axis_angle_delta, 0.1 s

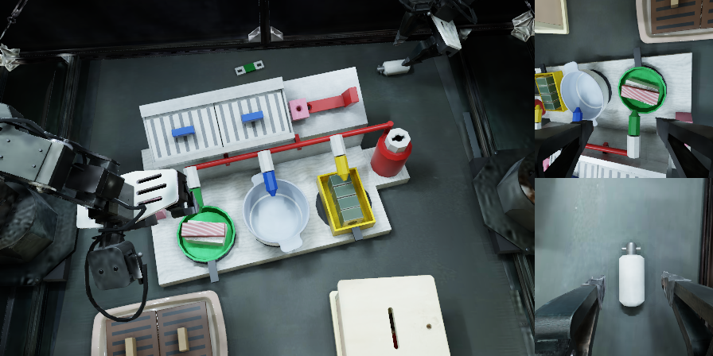R 335 -285 63, -5 55 -83, 99 10 1, 48. L -51 154 202, 4 -36 -93, -4 93 -36, 62. Camera -283 18 805, 42 0 -91, -5 -100 -2

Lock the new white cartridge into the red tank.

right position: 0.2 -0.2 -0.3; rotation: 0.99 0.15 -0.08 11.5; gripper: 4.9
left position: 0.0 0.0 0.0; rotation: -0.95 0.21 -0.21 0.1; gripper: 6.2
